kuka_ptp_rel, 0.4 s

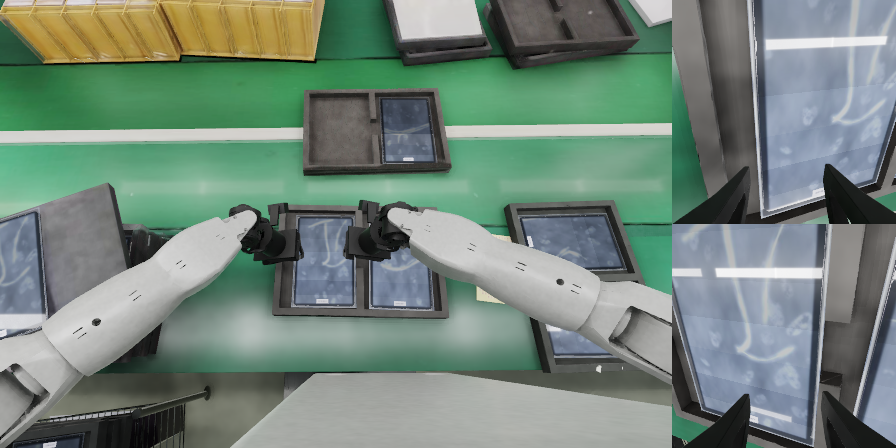R joints -26 -35 68 98 -120 -29 -56, 395 11 98, 1 34 -94, -2 -94 -35, 44. L joints 11 49 -49 -101 112 46 -45, 389 163 93, -1 -34 -94, -1 -94 34, 45. Torso joints -132. Base. Head 0 68. Camera 159 61 884, 37 -1 -93, 0 -100 0

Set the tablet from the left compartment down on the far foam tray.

R: PTP_REL {A1 -2.53, A2 1.05, A3 4.80, A4 -5.15, A5 1.40, A6 1.14, A7 5.51}
R: GRIP(45.6)
L: PTP_REL {A1 4.62, A2 -0.94, A3 -7.13, A4 4.71, A5 -3.09, A6 -3.27, A7 5.31}
L: GRIP(45.9)
